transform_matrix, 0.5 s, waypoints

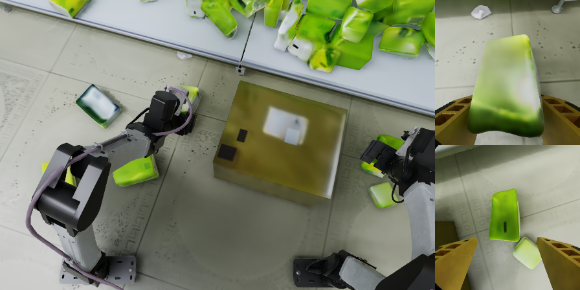R 285 -468 107, 41 -27 -87, -55 -84 0, 94. L 461 118 29, 63 -22 -74, -33 -95 0, 67. Camera 64 -10 891, 32 1 -95, 1 -100 0
right matrix: 0.730 -0.550 0.405 0.285 -0.479 -0.835 -0.270 -0.468 0.487 0.003 -0.873 0.107; gripper: 0.094
left matrix: 0.700 -0.327 0.635 0.461 -0.242 -0.945 -0.219 0.118 0.671 0.000 -0.741 0.029; gripper: 0.067

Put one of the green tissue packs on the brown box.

left matrix: 0.695 -0.320 0.644 0.442 -0.234 -0.947 -0.219 0.112 0.680 0.001 -0.733 0.111; gripper: 0.027
